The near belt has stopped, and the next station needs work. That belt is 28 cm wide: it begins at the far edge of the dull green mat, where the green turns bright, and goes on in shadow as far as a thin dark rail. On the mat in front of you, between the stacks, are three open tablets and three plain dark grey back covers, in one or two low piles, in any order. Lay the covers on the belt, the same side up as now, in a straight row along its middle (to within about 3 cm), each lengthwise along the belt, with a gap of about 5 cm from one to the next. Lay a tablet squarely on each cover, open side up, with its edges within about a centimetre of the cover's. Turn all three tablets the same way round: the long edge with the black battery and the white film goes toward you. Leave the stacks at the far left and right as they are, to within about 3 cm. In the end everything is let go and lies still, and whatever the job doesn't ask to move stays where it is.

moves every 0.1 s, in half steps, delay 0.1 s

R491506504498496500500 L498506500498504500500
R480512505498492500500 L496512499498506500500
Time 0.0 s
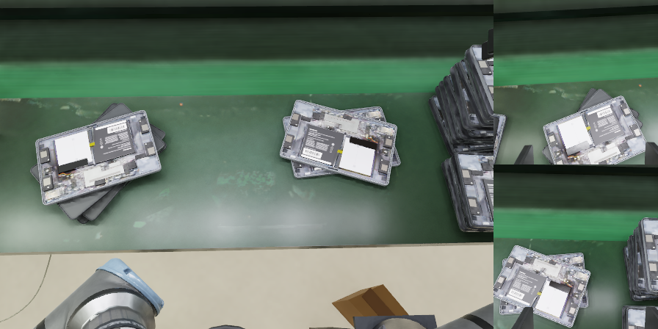C566 R586586328499588548600500503087 L407583326500587550600501498087

R471518509496486499500 L495520497496510499500
R465522510497484497500 L495522497497510497500
R460524511495482497500 L493526494495512497500
R459524508495482497500 L494526492495512497500
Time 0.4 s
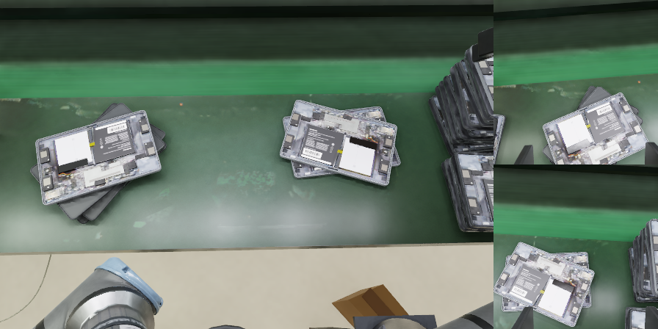C566 R583588329497588547600499509087 L406585325502587549600501494087

R457524508495480497500 L492526492494514499500
R455524507495480497500 L492526490494514499500
R455524505495480497500 L492526490494514499500
R455524505495480497500 L492526490492514498500
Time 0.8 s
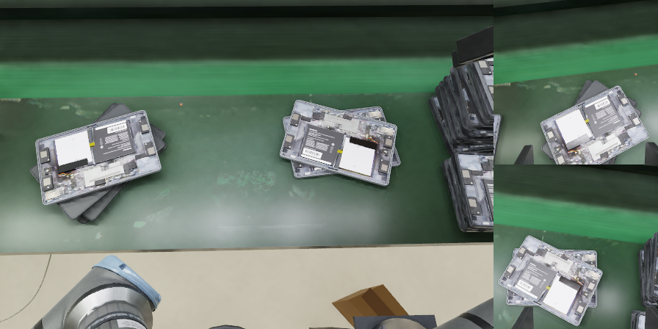C566 R578591330494589545599498517087 L405588324506588547599500488087

R455526505495480497500 L492526490493514496500
R455524505497480497500 L492526490493514496500
R455526505497480497500 L492526490495514497500
R455524505497480497500 L492524490494514499500
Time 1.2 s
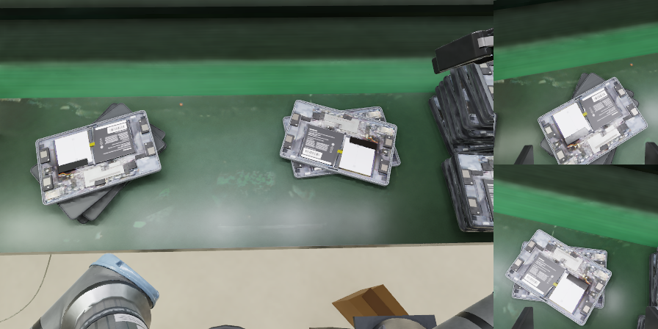C566 R573593330492590542597497525087 L404591323509590544598498483087

R455524505495480497500 L492526490494514499500
R455524505495480497500 L494526490494512499500
R455524505495480497500 L492526492494512499500
R455526507495480497500 L492526492494512499500
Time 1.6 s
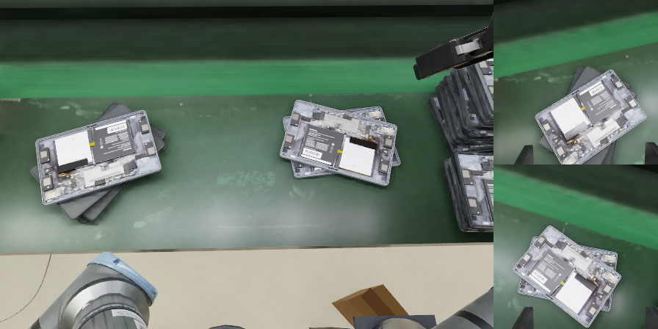C566 R568596331490591540594496533087 L404594322512590541597498477087

R455526507497480495500 L492526492494514499500
R455524505497482495500 L492526492494514499500
R455524505497482495500 L492526490492514498500
R455524505497482495500 L492526490492514498500
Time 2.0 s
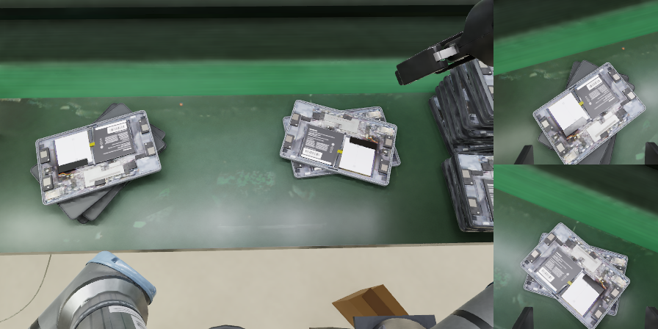C566 R562599331488592538591495540087 L403597321515591538596497472087

R457524506495480495500 L492528490492514498500
R457524506495480495500 L492526492494514500500
R455524505495480495500 L494526492494514500500
R455524505497480495500 L494526492494514500500
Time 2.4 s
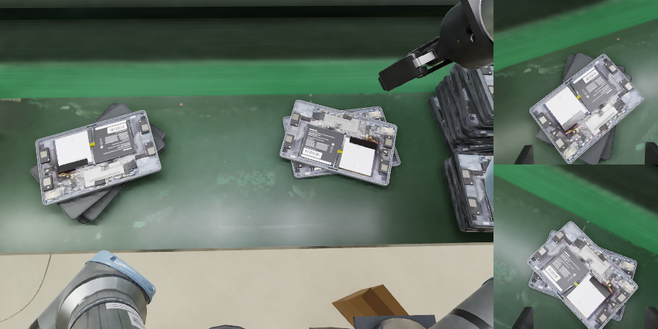C566 R557602332488593535588494547087 L402600320517592535594495466087

R455524505497480495500 L494526492494514500500
R455524505497480497500 L494526492494514499500
R455526505497480495500 L491526494494514499500
R455524505497480495500 L491526494494514499500
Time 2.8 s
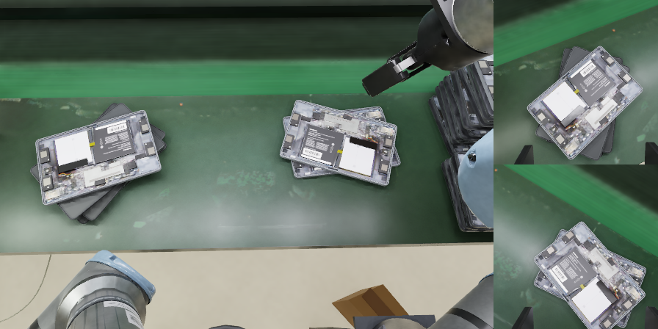C566 R552605333487594533584493554087 L401602319519593531592495461087

R455524505497480495500 L491526494494514500500
R455524505497482495500 L491526494494514500500
R455524505497482495500 L493526494492514500500
R455524505497482495500 L493526494492514500500
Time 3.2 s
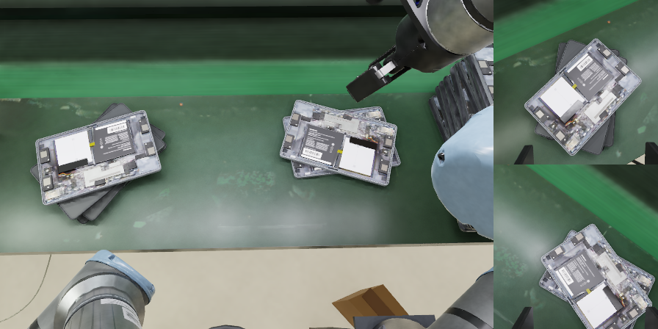C566 R547607333486594530579492561087 L400605318520594528590494456087

R455524505497480495500 L495526495492514500500
R457524506497480495500 L493526494494514500500
R457524506497480495500 L493526494494514500500
R457524508497480495500 L493526494494514500500
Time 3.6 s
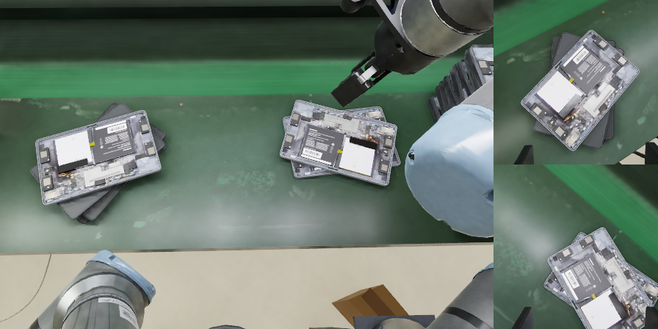C566 R542611334486595528574491567087 L399608317522595524587492451087

R455524507497480495500 L493526494494514500500
R455522507499480496500 L493526494494514500500
R455522507499480496500 L493526496494514500500
R455522507499480496500 L493526496494514500500
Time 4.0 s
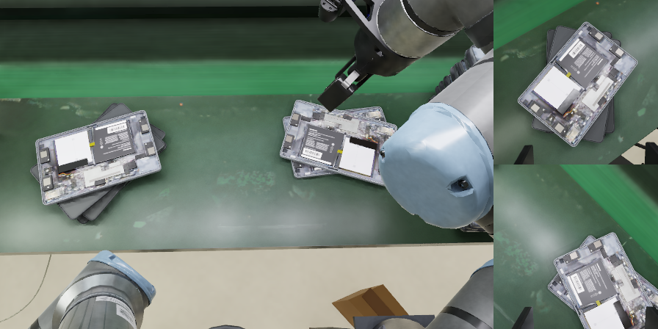C566 R537614335486596526568490573087 L398611317523595520584491447087

R455522507500480494500 L493526496494514500500
R455522505500482494500 L495526497494514500500
R455520507500482494500 L495526497494514500500
R455520507500482494500 L495526497494516500500
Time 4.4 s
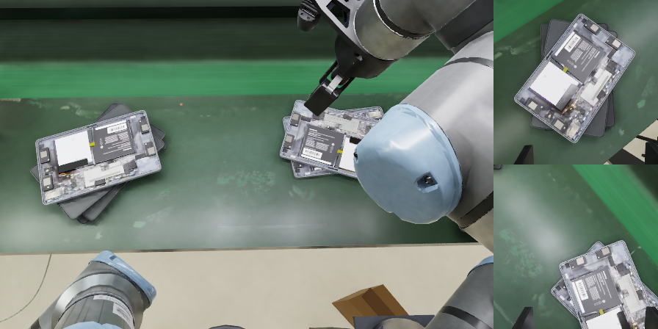C566 R531616336486596524562489578087 L397614316524596517581490442087

R455520507500482494500 L492526498494516500500
R455520507499480496500 L492526498494516500500
R455522507499480496500 L492526498493514502500
R455522507499480496500 L492526498493514502500
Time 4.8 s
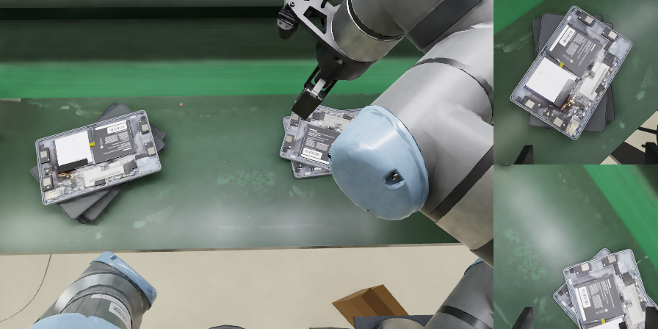C566 R526619336487596523555488583087 L396617316524596513577489437087

R455522507499480496500 L492526498495514503500
R455522507500480494500 L494524499495514503500
R455522507500480494500 L494526499495514503500
R455522507500482494500 L494526499493514502500
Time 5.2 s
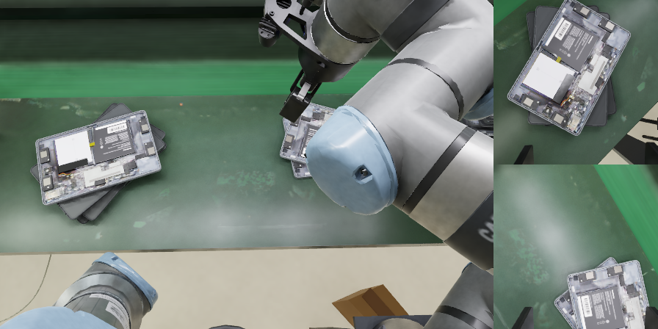C566 R522622337487597521549488586087 L396620316524597509574488434087

R455522507500482494500 L494526499494514500500
R457520508501482494500 L492526500494514500500
R457520508501482494500 L492526500494516500500
R457520508501480494500 L492526500495516503500
